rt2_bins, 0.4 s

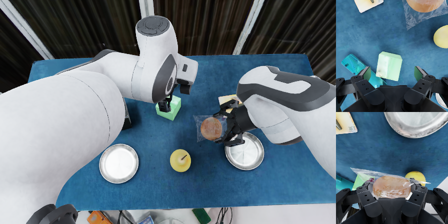R 419 -159 111, -1 59 -81, -100 -2 -1, 70. L 520 -13 143, -2 -11 -99, -97 26 -1, 85. Camera 175 -14 851, 38 2 -92, 0 -100 -2

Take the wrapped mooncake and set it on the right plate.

0 116 94 119 124 128 129 45 138 132 112 141 126 110 0
